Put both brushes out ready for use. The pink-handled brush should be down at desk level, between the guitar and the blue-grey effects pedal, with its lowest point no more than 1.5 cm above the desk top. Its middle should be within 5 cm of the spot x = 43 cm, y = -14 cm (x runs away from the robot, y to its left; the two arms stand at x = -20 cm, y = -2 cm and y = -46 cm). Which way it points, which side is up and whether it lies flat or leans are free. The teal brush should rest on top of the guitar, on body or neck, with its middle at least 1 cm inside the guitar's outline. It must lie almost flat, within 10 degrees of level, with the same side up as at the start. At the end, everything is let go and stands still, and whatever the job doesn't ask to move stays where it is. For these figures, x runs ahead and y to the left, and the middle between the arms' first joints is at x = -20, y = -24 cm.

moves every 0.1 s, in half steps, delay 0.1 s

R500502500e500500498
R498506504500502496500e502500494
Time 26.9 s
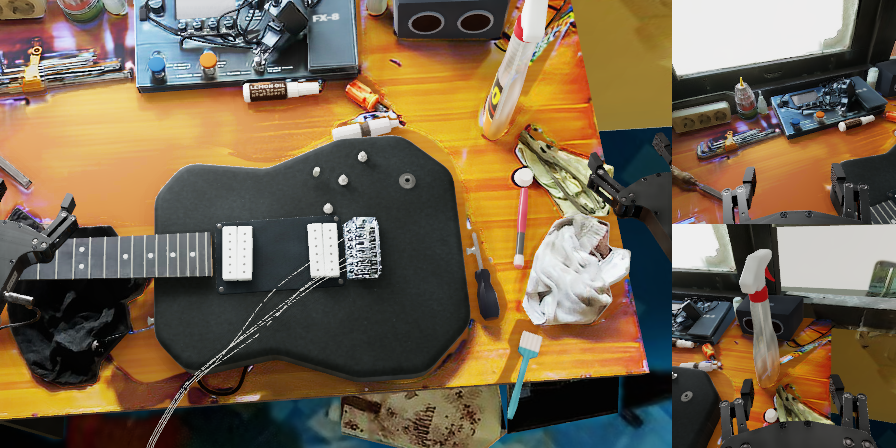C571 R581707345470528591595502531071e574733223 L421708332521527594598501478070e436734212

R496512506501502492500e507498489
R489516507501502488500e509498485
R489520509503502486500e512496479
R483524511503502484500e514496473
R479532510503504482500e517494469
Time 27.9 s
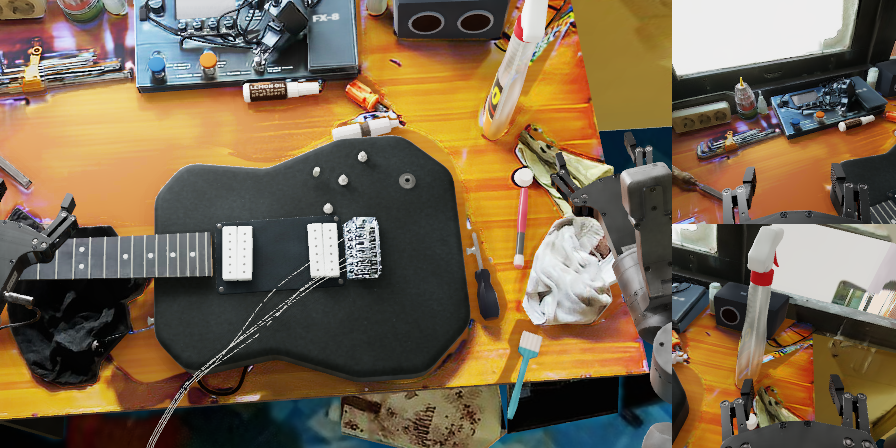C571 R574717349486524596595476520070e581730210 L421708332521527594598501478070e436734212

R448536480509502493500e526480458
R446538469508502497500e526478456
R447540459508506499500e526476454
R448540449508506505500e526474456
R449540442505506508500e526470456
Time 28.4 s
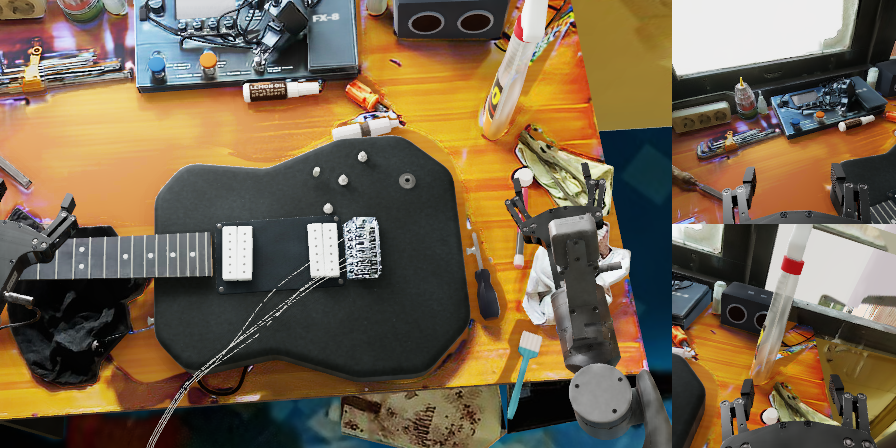C571 R563724343493514599595470511070e587725200 L421708332521527594598501478070e436734212

R457544432503510510500e525470460
R464544425501510514500e525468460
R471548419499512516500e523466462
R479548414497514516500e523466466
R485552410493514517500e523466468
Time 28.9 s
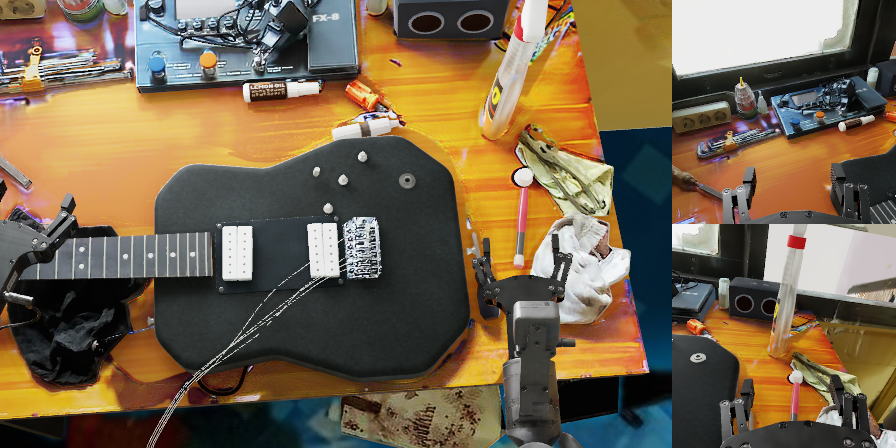C571 R556733325504510599598481498070e593718190 L421708332521527594598501478070e436734212

R494552407491516517500e520466472
R498550407489516517500e518468473
R502548410487516515500e518470477
R505544416487516513500e516474481
R505538422487514513500e513476485
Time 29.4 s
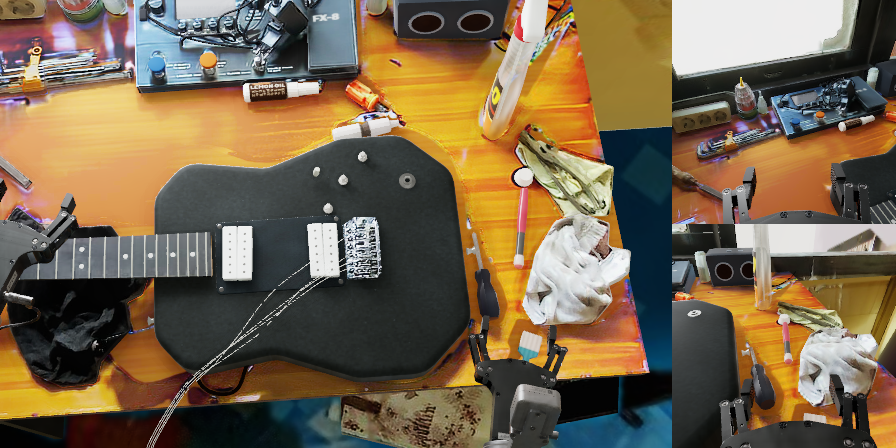C571 R557745302518519596598495482070e598710183 L421708332521527594598501478070e436734212

R506534430487512511500e511478487
R505526442489510507500e509482489
R502518458492508505500e505488492
R500510476496504504500e504494496
R499504490e502496498
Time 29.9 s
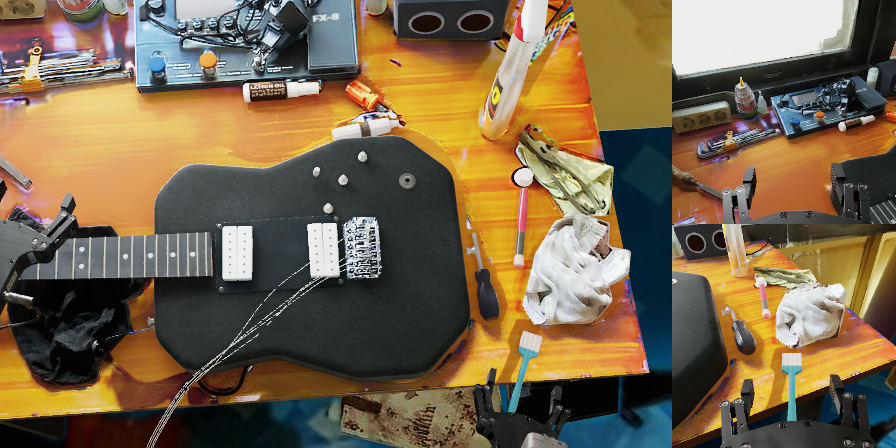C571 R558751288526529592596500473070e600706181 L421708332521527594598501478070e436734212

R498502496
hold
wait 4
R505504516498504500469
R511508533498506502469
R515510541500506500479
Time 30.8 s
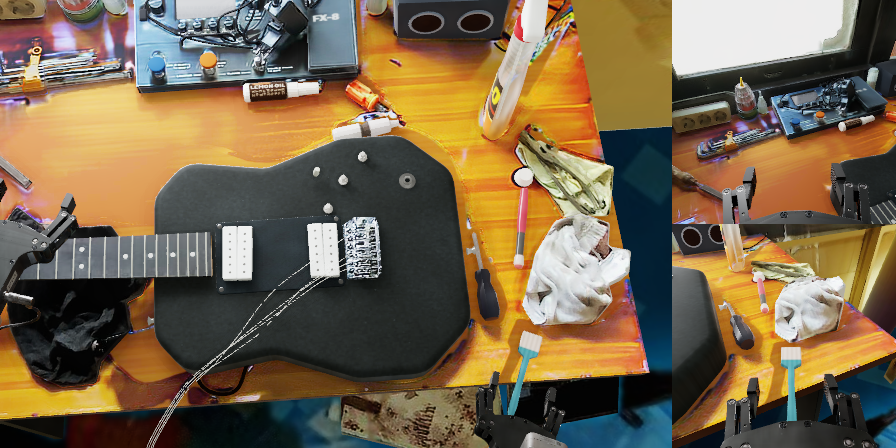C571 R558753289527531591596500471053e599707181 L421708332521527594598501478070e436734212

R515514539500506500495e458524495
R508520525e459516487
R510526505
R506520500
R504510504
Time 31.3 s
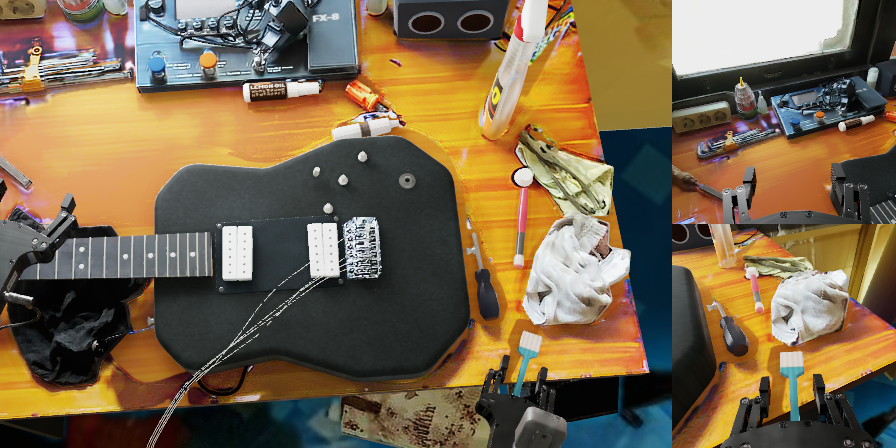C571 R560757294530531590595501468040e593711180 L421708332521527594598501478070e436734212

R504506504500502498460
R504504502498502498460e490502495
R502504500498500500473
R502504500498500500481
R502504500498500500481
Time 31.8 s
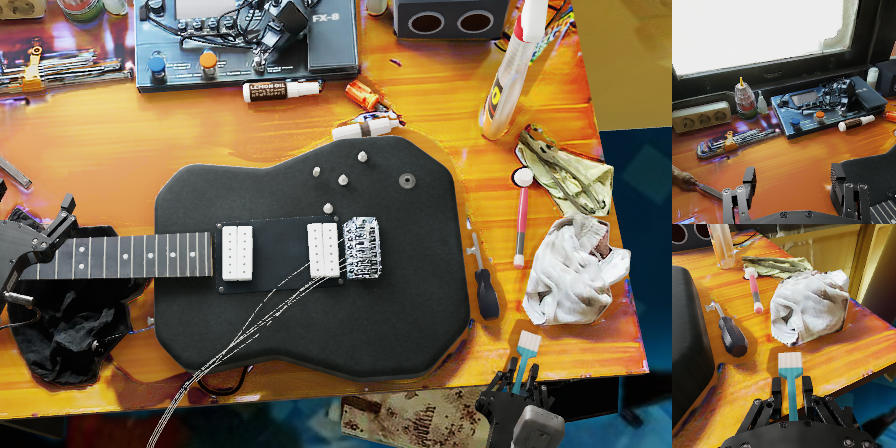C571 R560758295530531590595501468019e592711180 L421708332521527594598501478070e436734212

R502504498498500500481
R502504498
R502504500
R502504500
R502504498
R502504498
R502504498
R502504498
R502504498
R500476502500498500490
R498448504500496500490
R478420518504486498490
R461410529506476499490
R436430543510466499490
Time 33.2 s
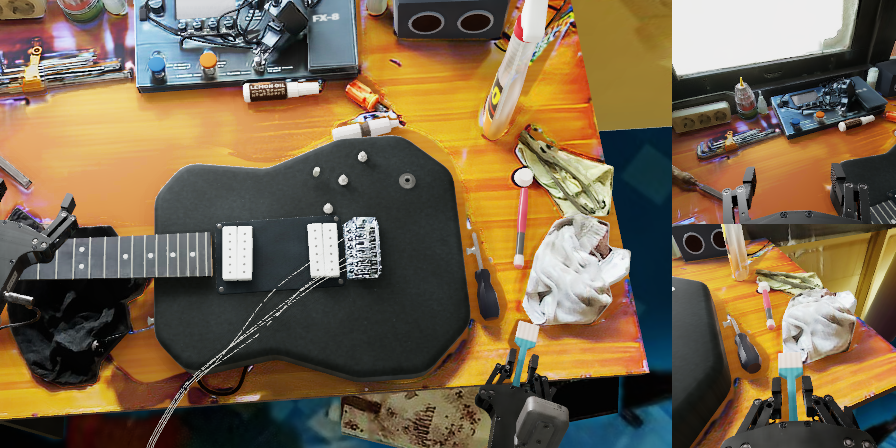C571 R557747297524531592597500475019e596709181 L421708332521527594598501478070e436734212

R417456551512458499490
R411478559504456500490
R410492563494458500490
R421496560496466500490
R433500557500472500490
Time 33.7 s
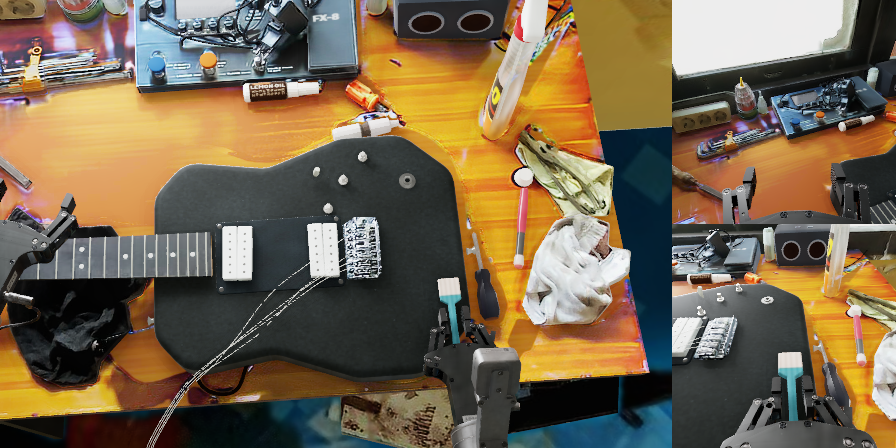C571 R535742309488531594599501512019e602714192 L421708332521527594598501478070e436734212

R450516542502482500490
R463518531504490500490
R479516516
R491506507
hold
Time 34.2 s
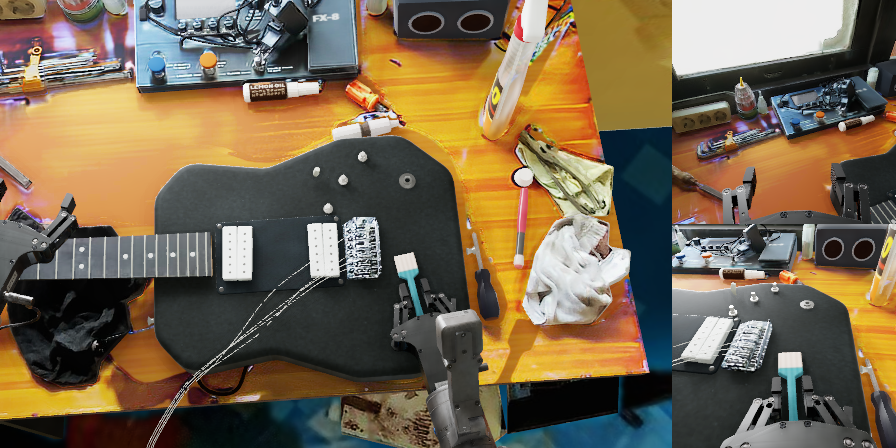C571 R526747317477531592597500524019e599720201 L421708332521527594598501478070e436734212

hold
hold
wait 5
R500498500500500500515
R500498500500500500515
R500498500500500500513
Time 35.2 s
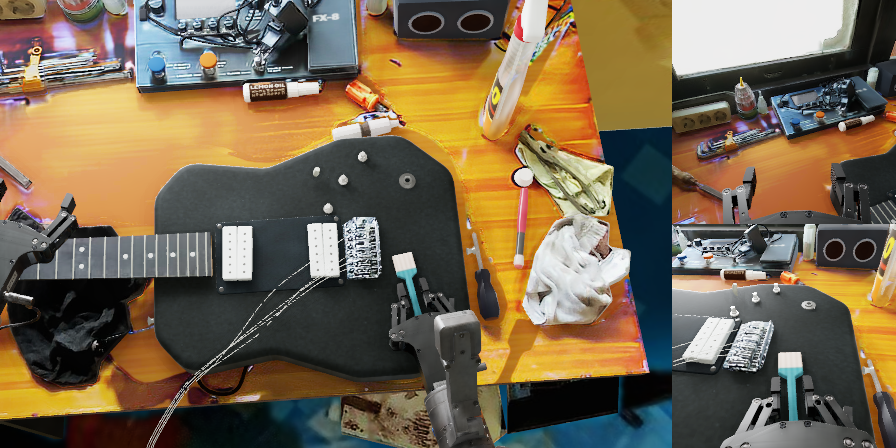C571 R525747317477531592597501524025e599720201 L421708332521527594598501478070e436734212

hold
hold
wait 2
R513476509494504500500
R527452518488508499500
R556446545488514501500
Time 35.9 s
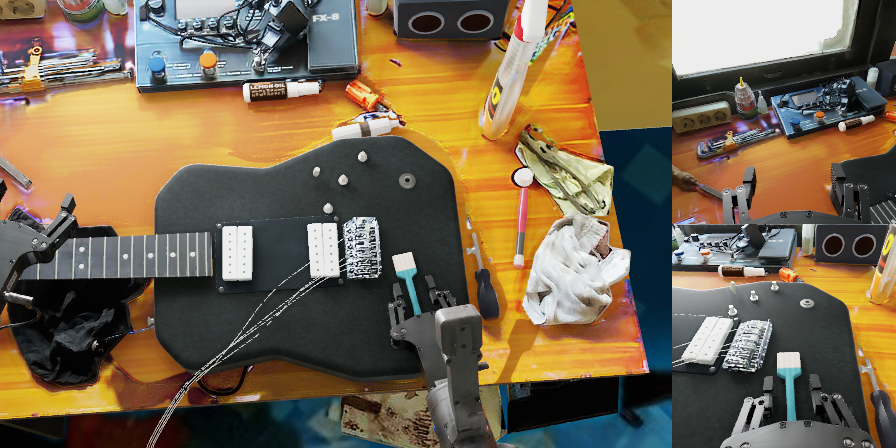C571 R526745318478535591597501523033e598721202 L421708332521527594598501478070e436734212

R579458563486516501500
R594474572482518499493
R598482574476520498493
R598494574474522498495
R598500576476522498500
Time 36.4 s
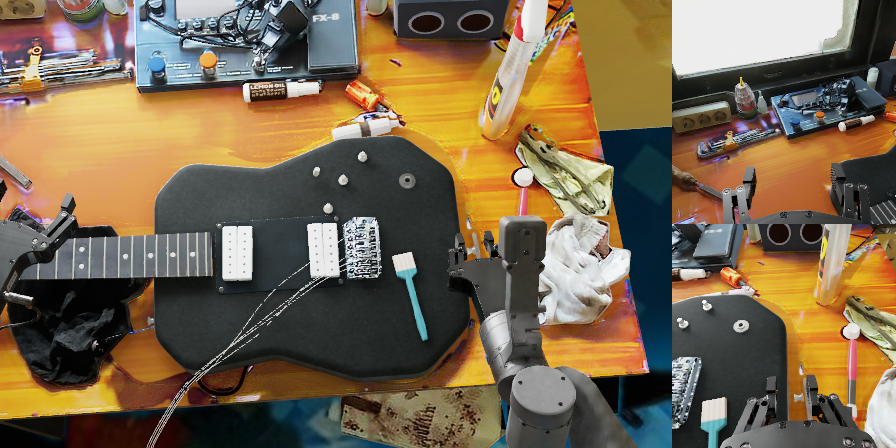C571 R546740332491554583600503509027e592726211 L421708332521527594598501478070e436734212

R587522567472524498500e458524591
R575538558470526498500e452518594
R547546540474522498500
R524548522476518500500
R507530509486510501500e480502528
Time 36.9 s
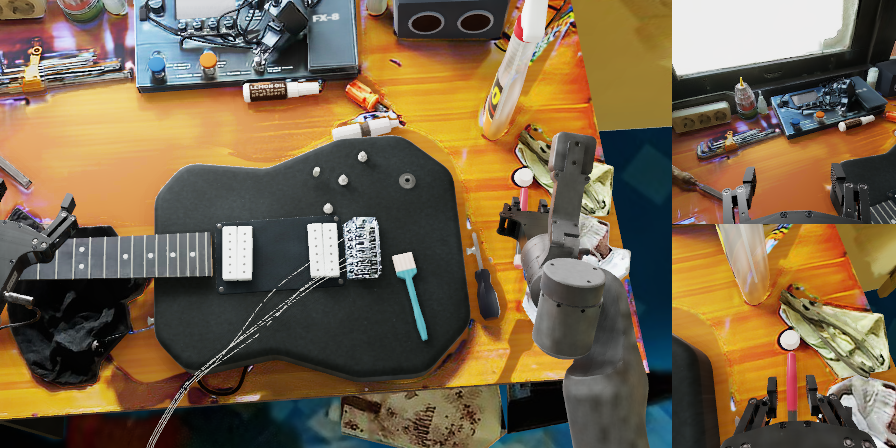C571 R563750344508574566599500489027e580732230 L421708332521527594598501478070e436734212

R503506506e509496511
R504500502
hold
hold
R500514502
R498528506500498500500
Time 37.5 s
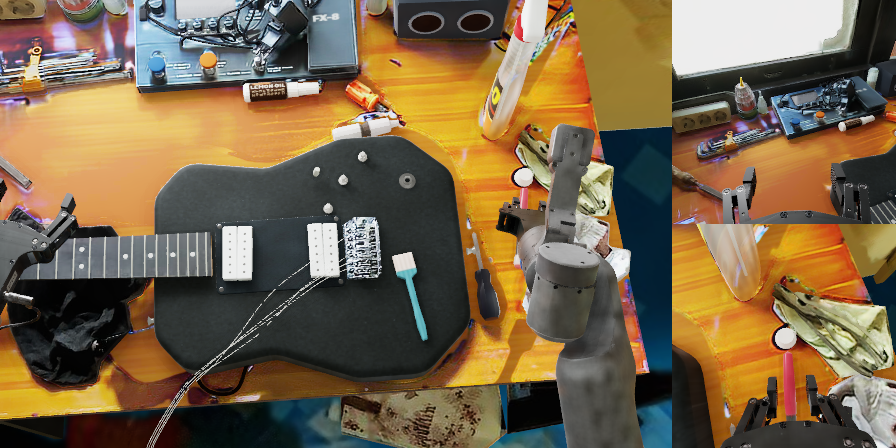C571 R564752345509577564599500485027e579732233 L421708332521527594598501478070e436734212

R500532502e548486500
R502528498e550484500
R506520499
R500514498
R500508498500500500473
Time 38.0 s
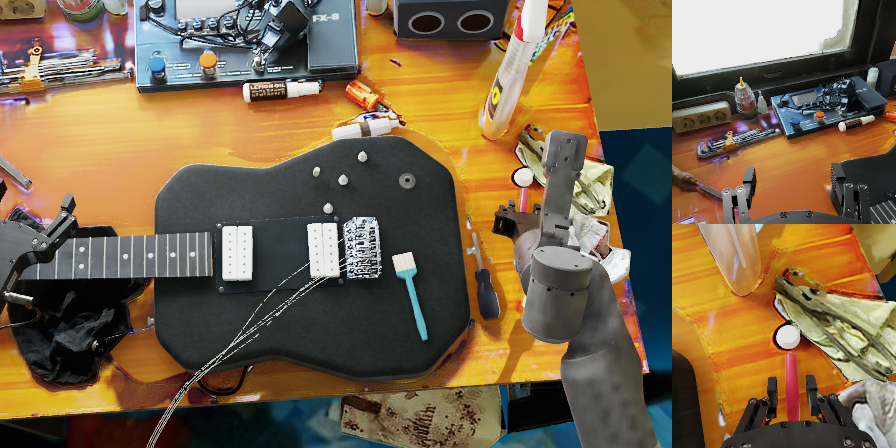C571 R564758346509577564599500486027e586730233 L421708332521527594598501478070e436734212

R500506498500500500473e516494501
R502504498500500500485e514494501
R500504498498498500489
R500504498498500500489
R502504498498500500489
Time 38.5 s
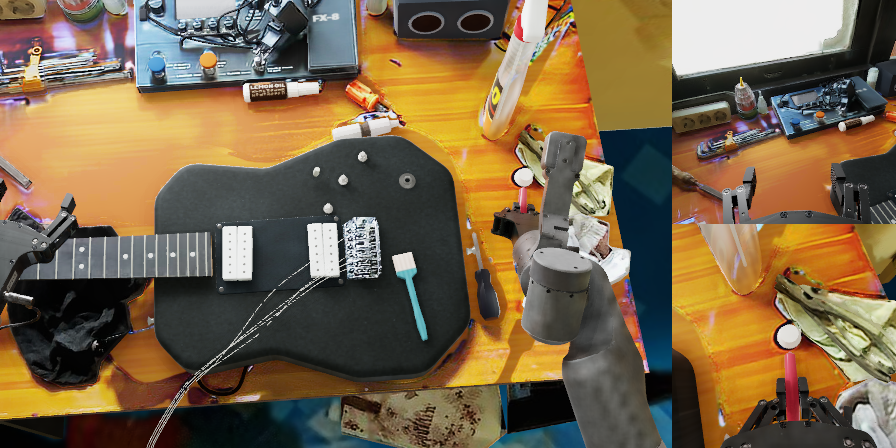C571 R563758346508576564599500487011e588729233 L421708332521527594598501478070e436734212

R502504498
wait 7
R498470500504496498490
R496436502510492499490
R475402512516486499490
R458392519518482500490e535478533
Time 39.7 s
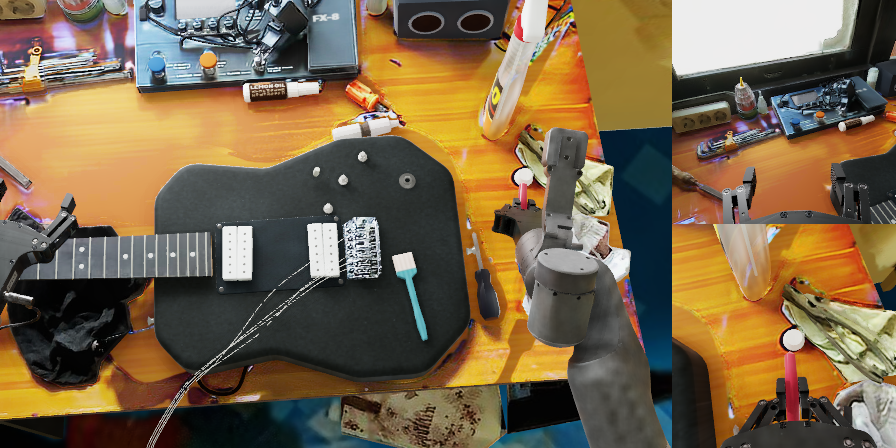C571 R562751346506574567600500491011e589728234 L421708332521527594598501478070e436734212

R425404530520478502490e536474551
R407426534520474498490
R383456536516474501490
R380474538512478501490
R374486538508476501490e484478575
